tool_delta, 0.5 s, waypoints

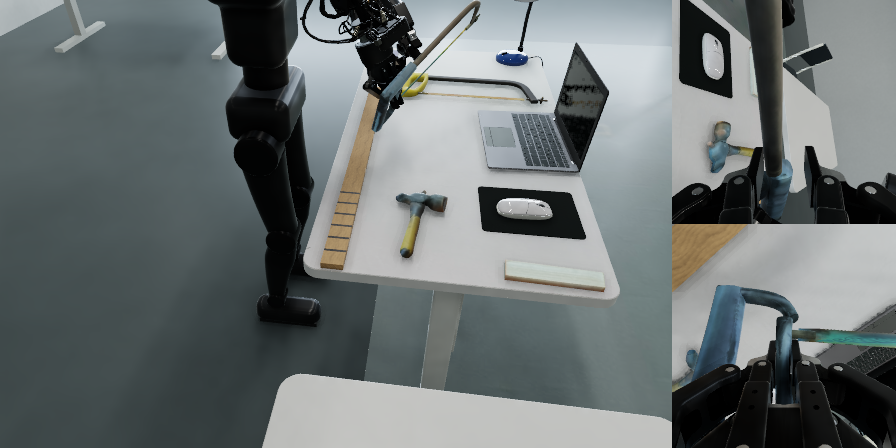R 130 542 1121, 40 92 -5, 66 -25 70, 14. L 172 431 1152, 36 31 -88, -16 -91 -39, 33. Camera 703, -1 63 78, 100 2 0

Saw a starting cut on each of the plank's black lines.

R486462498506495506486 L500456443504491523501
